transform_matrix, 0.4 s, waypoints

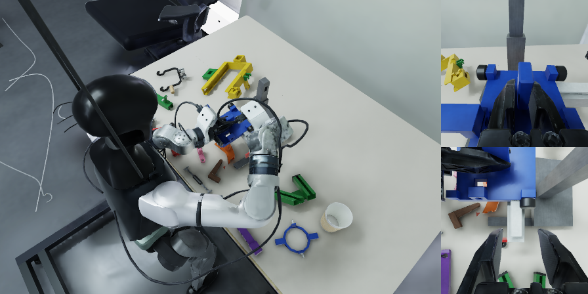R 326 -92 174, 20 48 -85, 98 -13 16, 36. L 319 5 157, 99 -12 -10, -12 -99 -1, 12. Camera -35 -357 824, 34 40 -85, 76 -65 0
right matrix: 0.036 0.978 0.205 0.326 0.865 -0.133 0.483 -0.092 0.500 0.160 -0.851 0.174; gripper: 0.036
left matrix: 0.103 -0.120 0.987 0.319 -0.018 -0.993 -0.118 0.005 0.994 -0.006 -0.105 0.157; gripper: 0.012

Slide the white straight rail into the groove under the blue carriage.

right matrix: 0.058 0.980 0.193 0.320 0.804 -0.160 0.573 -0.095 0.592 0.121 -0.796 0.189; gripper: 0.000
left matrix: 0.105 -0.119 0.987 0.319 -0.019 -0.993 -0.118 0.005 0.994 -0.006 -0.106 0.157; gripper: 0.000
